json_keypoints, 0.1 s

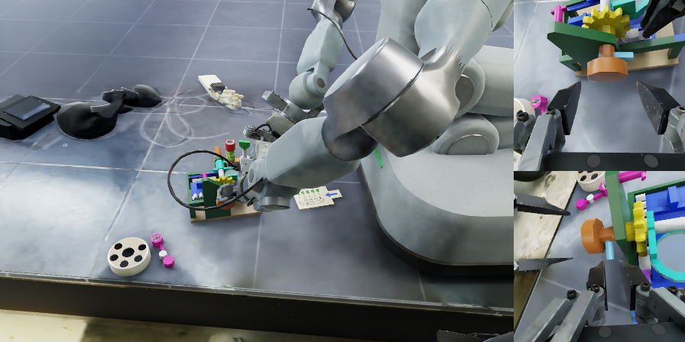R 390 51 134, 58 41 -70, 25 -91 -33, 16. L 421 122 138, 34 -57 -75, -94 -15 -31, 57. Camera 368 863 873, -1 -76 -65, -100 2 0
{"right": {"points": [320.4, 1.3, 218.0, 385.1, 67.5, 139.5, 394.2, 34.6, 127.6]}, "left": {"points": [381.1, 190.0, 227.9, 385.1, 116.0, 125.9, 457.8, 127.9, 149.5]}}

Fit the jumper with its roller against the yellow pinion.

{"right": {"points": [320.3, 1.4, 218.2, 385.2, 67.2, 139.6, 394.0, 35.0, 127.9]}, "left": {"points": [376.6, 196.4, 234.4, 382.6, 121.9, 132.8, 455.3, 137.9, 155.1]}}
